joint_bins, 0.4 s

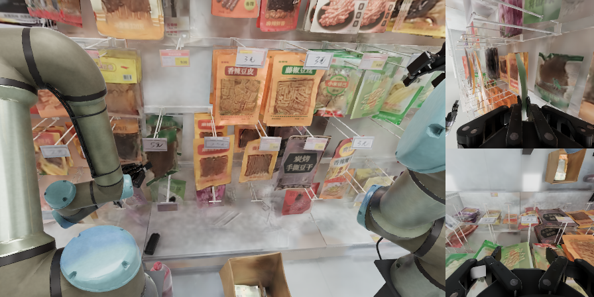R joints 44 -127 111 -95 -72 -42, 368 -432 831, 45 0 -89, -1 100 0, 88. L joints 106 -45 133 -111 154 -200, 475 394 458, 64 -75 17, 76 65 0, 10. Camera -255 203 1042, 82 -10 -57, -8 -99 6

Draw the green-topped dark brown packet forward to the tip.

128 128 128 128 128 128 255 133 129 137 107 136 117 0
